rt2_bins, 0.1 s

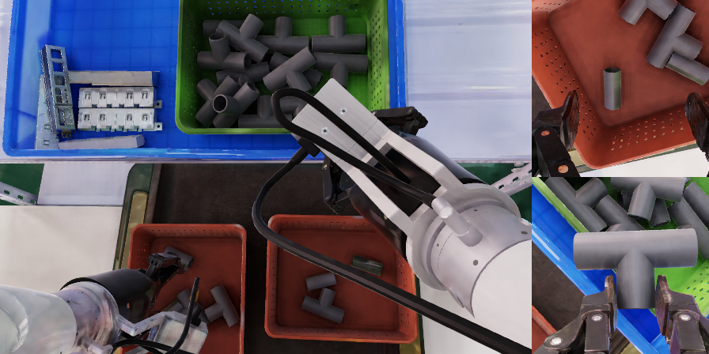R 639 -25 430, 59 27 -76, 71 -63 32, 23. L 449 205 221, 14 -11 -98, -91 38 -17, 69. Camera 455 18 896, 26 8 -96, 6 -100 -6

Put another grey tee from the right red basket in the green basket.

0 139 127 128 127 121 131 255 122 130 120 132 131 119 68
